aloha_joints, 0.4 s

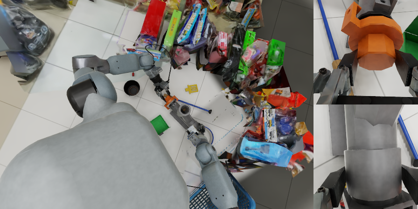R joints -15 43 -74 99 3 -27 -12, 346 -75 94, 28 38 -88, 91 19 38, 68. L joints 72 -47 -12 -75 -15 -6 66, 283 179 114, 7 -83 -56, -93 -25 26, 46. Camera 109 29 1191, 8 14 -99, 86 -51 0
[1.252, -0.827, -0.212, -1.314, -0.257, -0.102, 1.146, 0.45, -0.270, 0.753, -1.293, 1.736, 0.060, -0.464, -0.201, 0.67]

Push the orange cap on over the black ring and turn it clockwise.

[1.247, -0.832, -0.208, -1.318, -0.250, -0.099, 1.141, 0.00, -0.270, 0.753, -1.293, 1.736, 0.060, -0.464, -0.201, 0.26]
